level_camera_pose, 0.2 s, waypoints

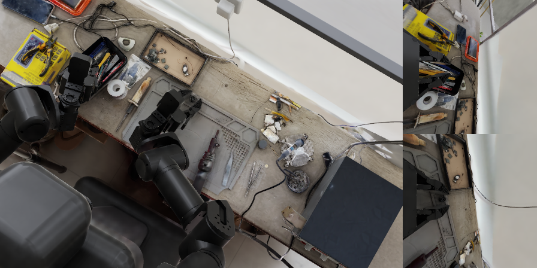R -26 1342 299, 54 63 56, 73 -1 -69, 31. L -326 1253 385, 2 67 74, 93 26 -26, 25. Camera 1363, 0 99 14, 100 0 0
R494836325554563556573499431031 L419813346502567574593526474025

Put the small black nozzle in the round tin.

R494835325553563557573500431032 L418813346502567574593526474026
